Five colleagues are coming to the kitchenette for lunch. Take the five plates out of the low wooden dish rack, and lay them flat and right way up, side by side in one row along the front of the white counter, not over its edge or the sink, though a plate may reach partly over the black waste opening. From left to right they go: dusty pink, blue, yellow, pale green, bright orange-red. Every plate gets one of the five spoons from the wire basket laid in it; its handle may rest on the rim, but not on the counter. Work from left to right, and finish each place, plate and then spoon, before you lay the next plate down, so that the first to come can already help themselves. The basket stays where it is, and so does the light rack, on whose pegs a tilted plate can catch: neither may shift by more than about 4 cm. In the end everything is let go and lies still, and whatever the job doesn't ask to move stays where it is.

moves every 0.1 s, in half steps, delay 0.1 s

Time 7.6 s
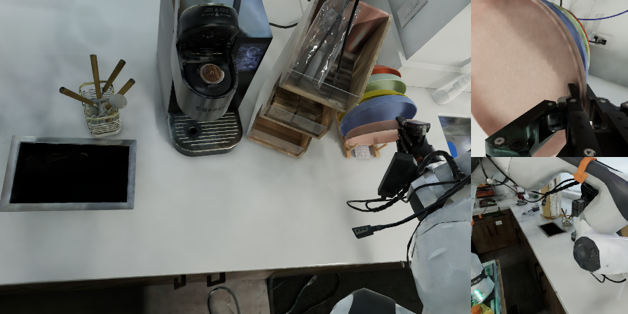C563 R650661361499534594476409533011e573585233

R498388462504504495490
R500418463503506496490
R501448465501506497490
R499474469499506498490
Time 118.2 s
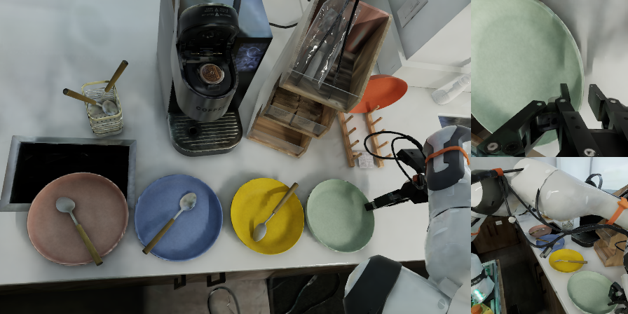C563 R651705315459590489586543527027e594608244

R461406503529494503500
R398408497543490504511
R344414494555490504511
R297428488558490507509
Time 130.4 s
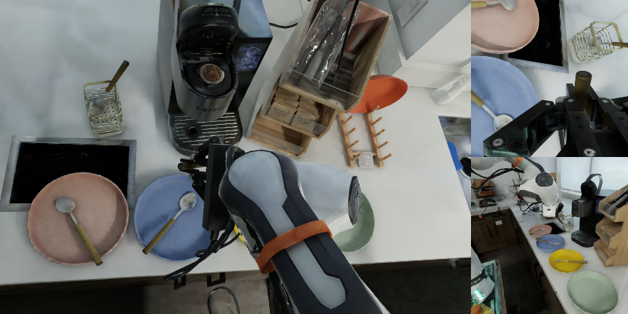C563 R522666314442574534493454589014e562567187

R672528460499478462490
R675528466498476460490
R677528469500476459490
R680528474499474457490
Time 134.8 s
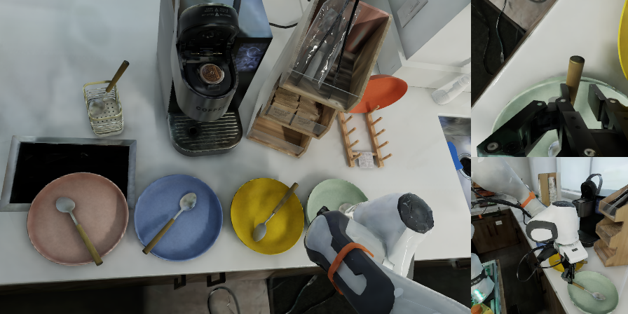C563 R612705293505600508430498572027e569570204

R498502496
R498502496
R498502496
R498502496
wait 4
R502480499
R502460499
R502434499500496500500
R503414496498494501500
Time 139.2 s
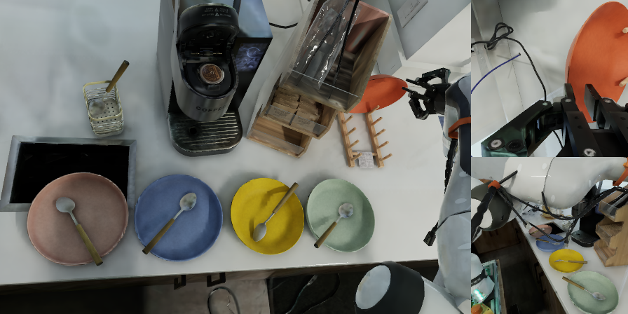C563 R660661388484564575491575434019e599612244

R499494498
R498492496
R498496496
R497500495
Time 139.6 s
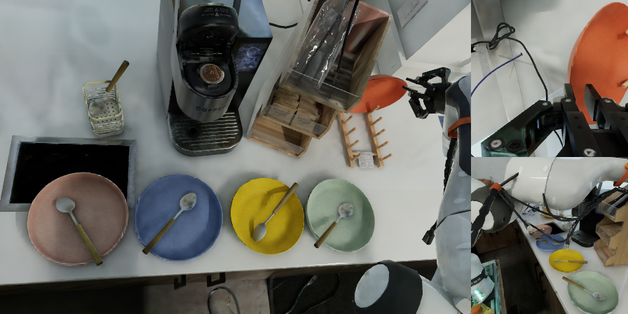C563 R660660389484563576491575435019e599612244

R497500495
R497500495
R497500495
R497500495
R497500495
R497500495
R497500495
R497500495
R497500495
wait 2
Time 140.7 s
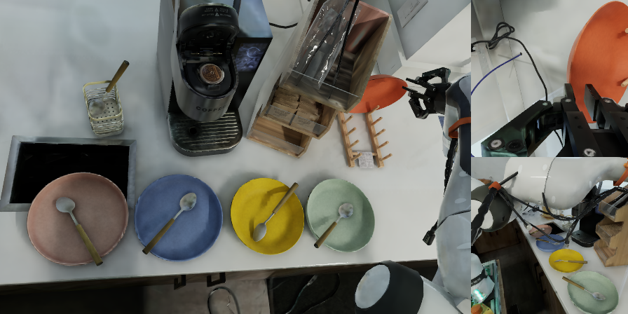C563 R659660388483563575491575435019e599612244

hold
hold
hold
hold
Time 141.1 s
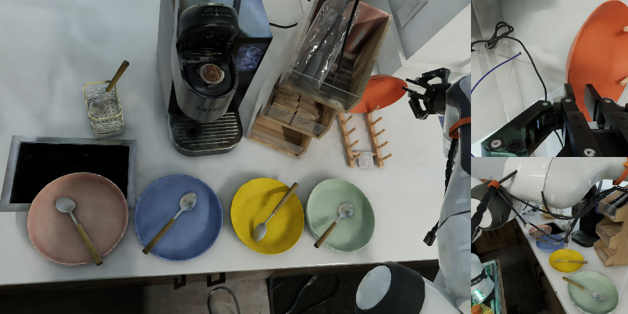C563 R659660388483564575491575434019e599612244

R501512518
R499522532500498500500
R498532547
R500542559499496498500
R502544563
R504544562
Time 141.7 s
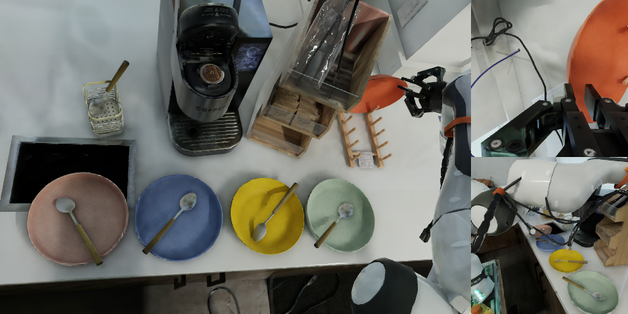C563 R657663392480564575491575434019e600619247

R505542559
R503538555502502495500
R502530542502502495500
R501522531502502495500
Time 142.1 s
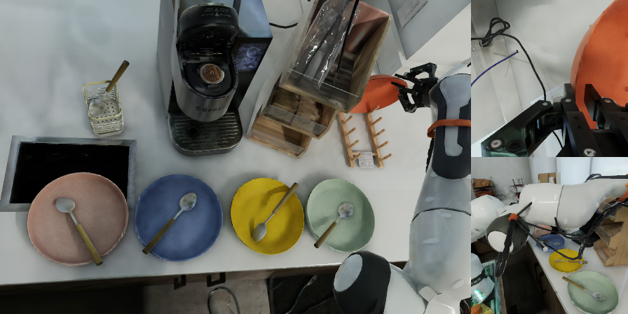C563 R657668398480564575491575434019e602632251

R502510520
R503504514
R504498511
R506490511
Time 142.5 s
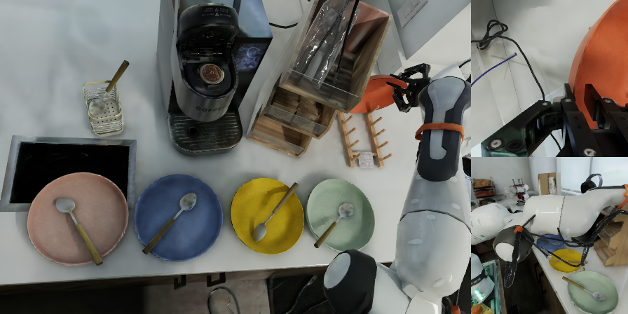C563 R657671399481564575490574434019e601639252

R507486508
R506486506
R505484504500498496481
R505484502499498498481
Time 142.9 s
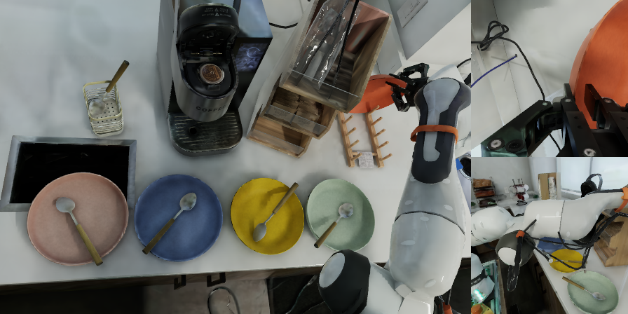C563 R657671400482564575491575434017e601642253

R504486503500498500484
R503494501499498503494
R504496500
R504496500
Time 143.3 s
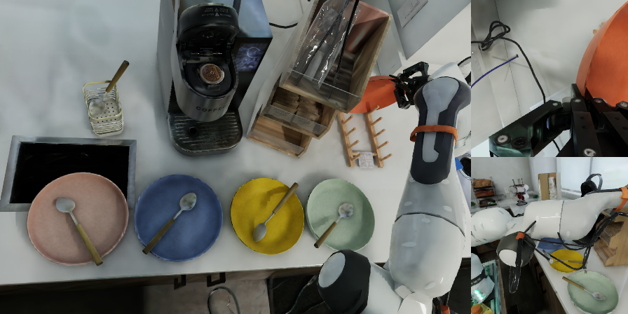C563 R657670400483564575492575434003e601643253

R503496501
R501496502
R501496502
R501496502
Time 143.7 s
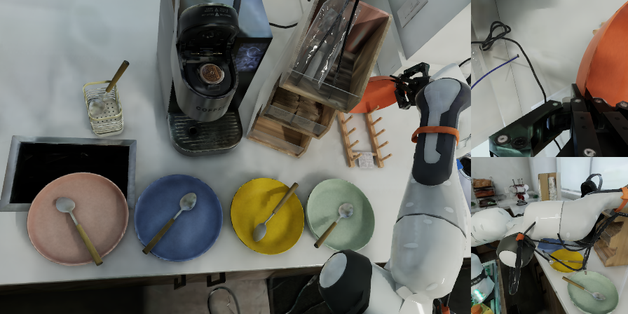C563 R658670400482563575492575435003e601643253

R501496502
R501496502
R501496502
R501496502
R501496502
hold
R501498502
R501498502
R501498502
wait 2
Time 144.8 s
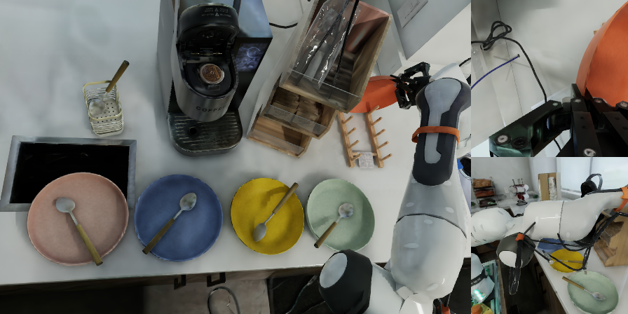C563 R658669400483563576492576435003e601643253

hold
hold
hold
R500492488507500501497
R500482479514500501497
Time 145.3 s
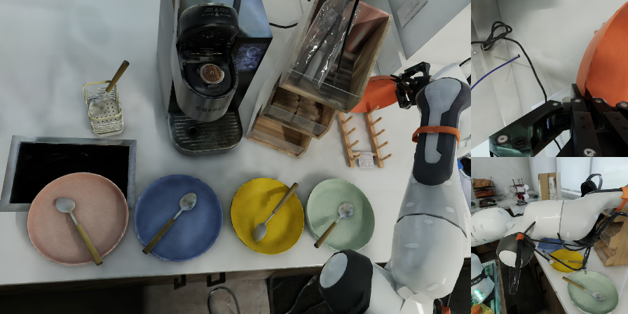C563 R658669400483563576492576435003e602643253

R499466478514500501497e502628495
R496458480512498505497e502610495
R489470483509498504497
R483482489506498503497
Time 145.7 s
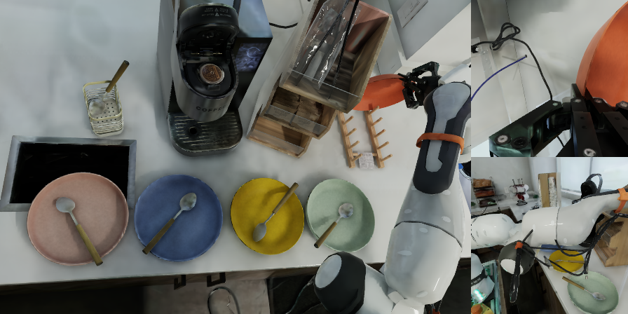C563 R660664398483560578493578438003e602650252

R480494493505498504497
R479502495503498505497
R479504495503500505497
R479504495501500506497
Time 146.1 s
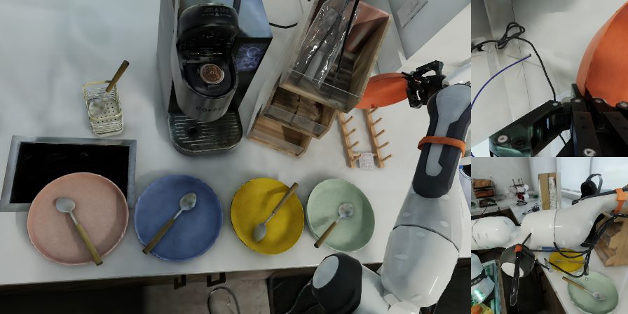C563 R660663398482559579493579439003e602653252

R485498497
R492484498
R497466499507500496497
R504454498509500495497
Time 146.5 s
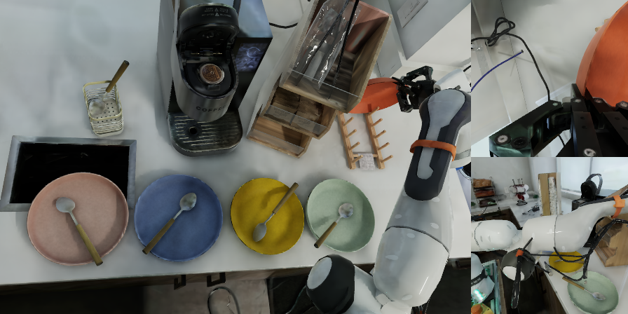C563 R657669397480560577490577437003e602657252

R506450499509500495497
R509448500507502496497
R509452500507502496497
R509458500506500494497
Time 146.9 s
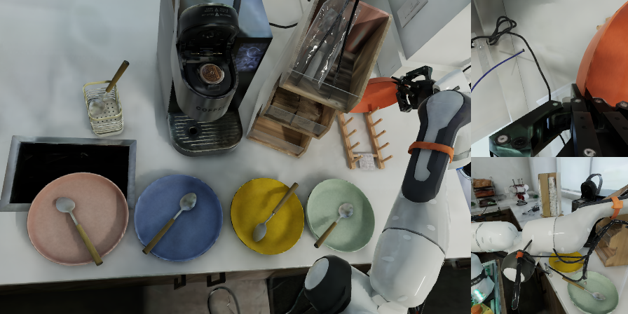C563 R657667397480559578490578438003e602659252

R506466499504500495497
R506474499
R504484500
R504490500
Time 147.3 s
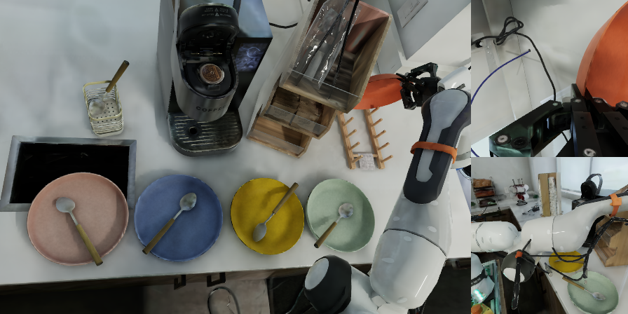C563 R657664397481558579491579440003e602659252

R504496500
hold
R502508499
R500516500
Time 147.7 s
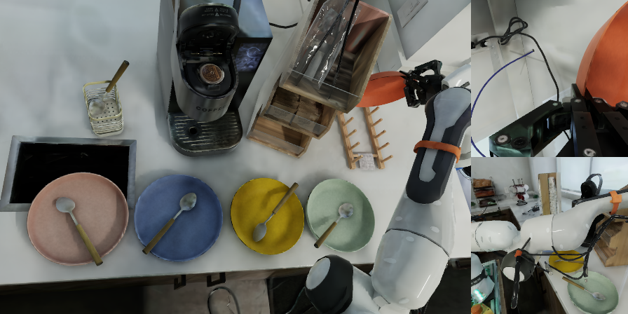C563 R658660397482557580492580441003e602658252

R500520500
R498518501
R498518501
R498518501
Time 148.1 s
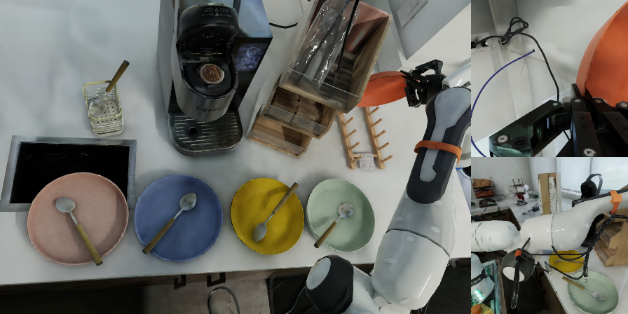C563 R658660397482557580492580441003e602657252

R498498501
R498478501
R498450501
R498432501
R500424500493500504497
R500426500490500508497
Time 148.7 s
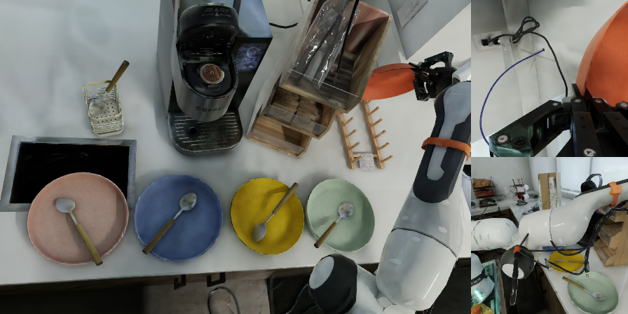C563 R658648398483555582495583444003e602651252

R500442500489500508497
R496454500489500508497
R490476499490498508497
R488494500489498506497
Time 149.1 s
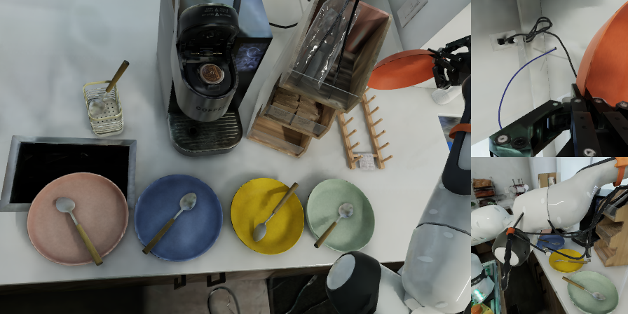C563 R660636397483555582493582444003e603639251

R492510493489498506497
R492518486489500506497
R494522476491498505497
R491526466491500505497e491338441
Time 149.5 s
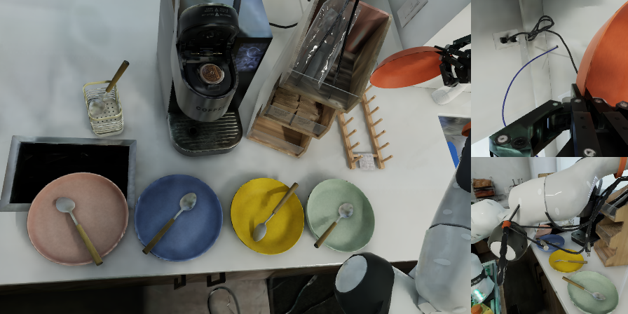C563 R660633395483555581493582443003e603632249

R487526448493498504497e486310421
R486538416489508517497
R479582391480516534497
R481640374473530556497
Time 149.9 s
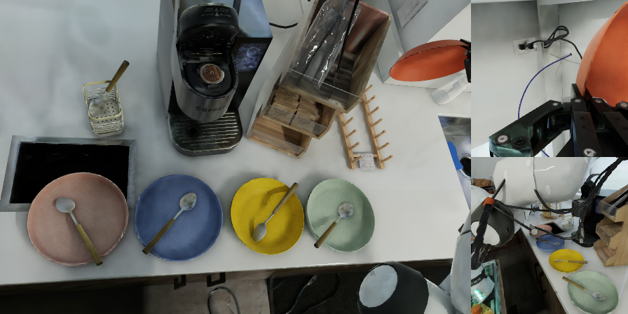C563 R667619391487550586493586449003e604617243

R486680362470544574497
R492698352469554585497
R491698343469562592497
R483694340469564592497
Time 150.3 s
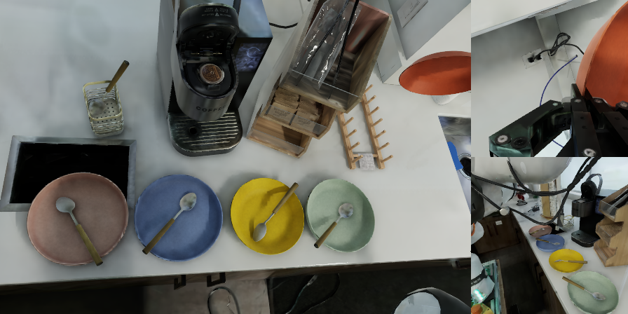C563 R677622376491547588458578454003e602599231

R476684344468562588497
R472656353473562581497
R480610363480564572497
R485574369485566568497
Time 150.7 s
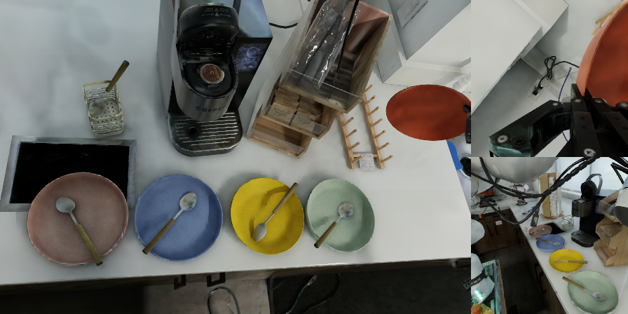C563 R680642360496552585422551464003e600590223

R486562371486566567497
R484560374488566566497
R481564378491566567497
R476568381491566567497
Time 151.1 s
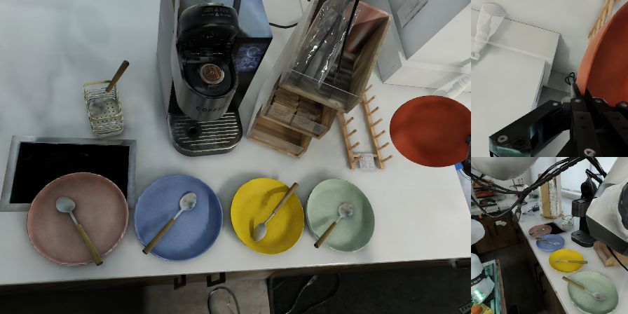C563 R685648343506556583403521493003e595583217

R473570385493566566497
R470570387493566566497
R467568390494566565497
R462568393494566565497
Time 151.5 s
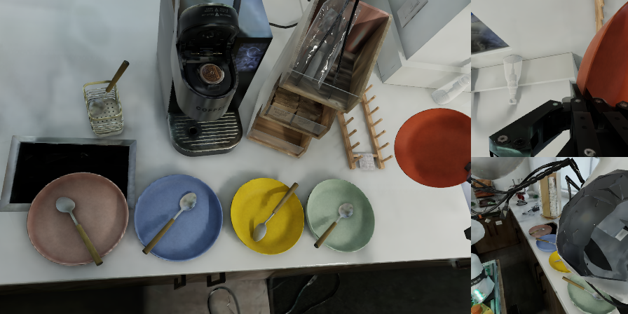C563 R687657327515561578406485529003e591579212

R458568395496566564497
R454570400496566564497
R452572403496566564497
R449576407498566563497
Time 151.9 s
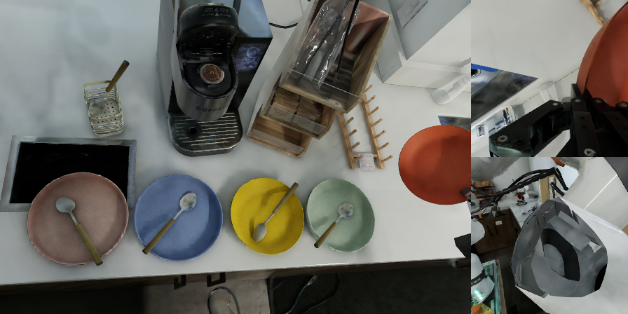C563 R687664315519566573425461554003e588576209

R447580412498566563497
R443588417499566564497
R442594423499566564497
R439614431499564564497
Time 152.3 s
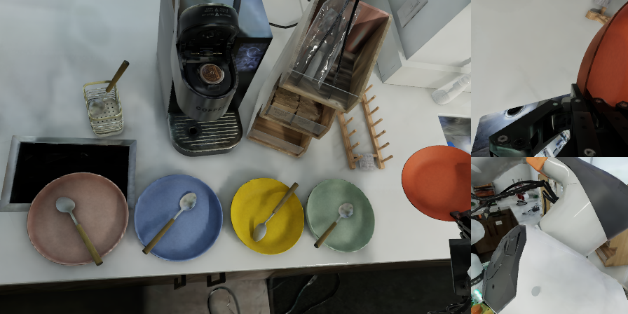C563 R685674303520572567463442573003e586575207

R438630436499564564497
R444646451499556557497
R450658463499548548497
R461644478498532533497
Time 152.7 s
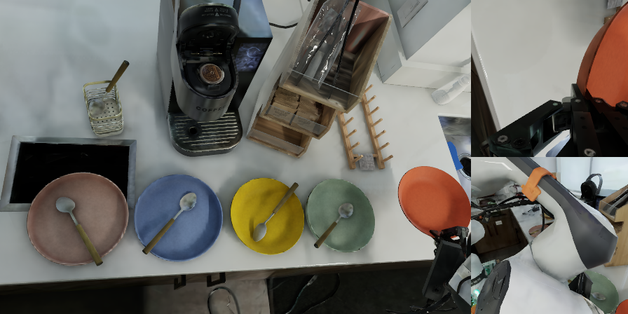C563 R679692294516576563509435575003e589577208

R467626486495522523497
R474598494495512512497
R480578502496506505497
R482552505
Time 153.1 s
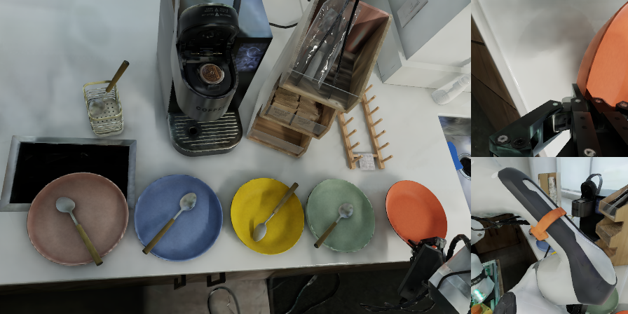C563 R677707292515577562522437574003e594580212

R484536504
R483526502
R483520502
R480520502
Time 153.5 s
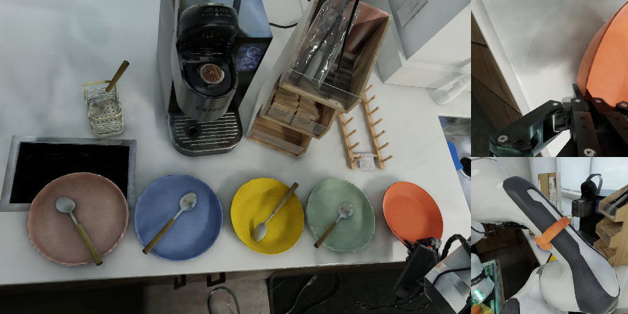C563 R678709292515577562522437574003e595582214

R479522500
R481520499
R485516497
R490510494498498501524
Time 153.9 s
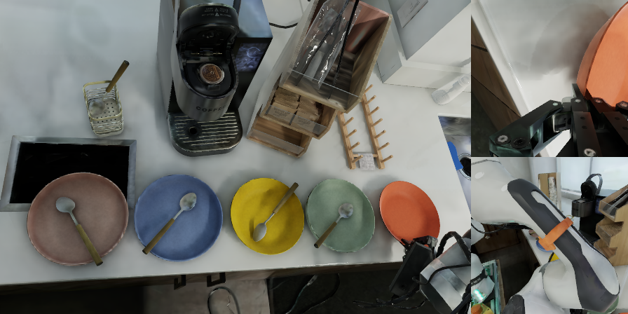C563 R676711293515578561522438575003e596582214

R493504492498498501524
R493504492498498501522
R496500493498500501513
R498498496
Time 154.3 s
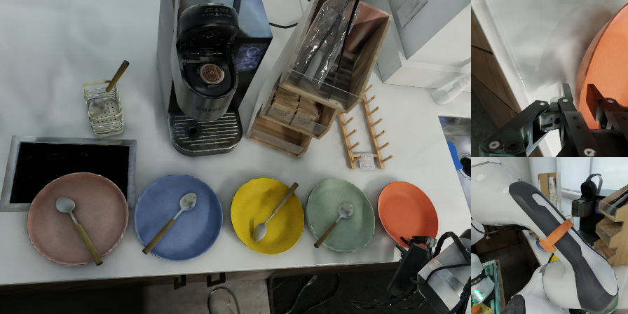C563 R675712292515579560522438575027e596583214

R499496498
R499496498
R499496498
R499496498
R499496498
R497496499
